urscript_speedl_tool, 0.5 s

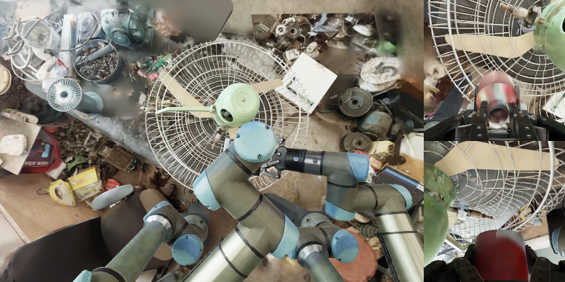R 165 711 20, -81 57 12, -15 0 -99, 63. L 161 648 21, 26 96 -4, 16 -1 99, 30. Camera 1006, 1 99 10, 100 -1 0

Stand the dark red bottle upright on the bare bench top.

speedl(in_tool([0.000, 0.000, -0.005, 0.00, 0.00, 0.00]), a=5) # right
rq_move(1) # right
speedl(in_tool([0.000, 0.002, -0.003, -0.01, -0.01, 0.00]), a=5) # left
rq_move(255) # left
